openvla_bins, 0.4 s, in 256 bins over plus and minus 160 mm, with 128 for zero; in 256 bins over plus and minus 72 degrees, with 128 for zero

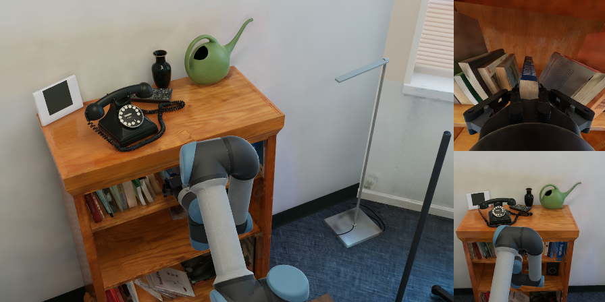R -203 108 2119, -42 -33 85, 89 -34 30, 32. Camera 1450, 0 -79 -61

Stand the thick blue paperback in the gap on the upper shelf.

128 128 128 128 128 128 1
